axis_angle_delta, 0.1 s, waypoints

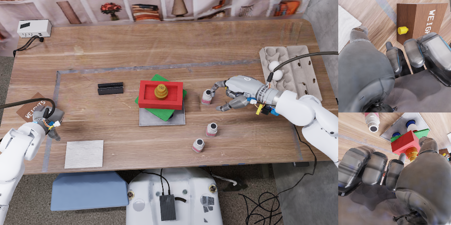R 465 -164 215, -10 48 -87, -98 -21 0, 40, tips -53 -138 232, -49 -188 233, -19 -137 131, 1 -142 128, 18 -151 119. L 428 435 99, -15 44 -88, 99 13 -11, 48, tips -83 136 223, -83 194 223, -42 139 132, -21 145 131, -2 149 119. Camera 102 24 1036, 37 -2 -93, -6 -100 0

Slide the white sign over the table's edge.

right position: 0.1 0.0 0.0; rotation: 0.74 0.03 -0.67 0.4; gripper: 4.2; thumb: 0.0 0.0 0.0; index: 0.0 0.1 0.0; middle: 0.0 0.0 0.0
left position: -1.2 -2.5 -1.7; rotation: -0.98 0.19 -0.08 12.4; gripper: 5.0; thumb: 0.0 0.1 0.0; index: 0.0 0.0 0.0; middle: 0.0 0.0 0.0
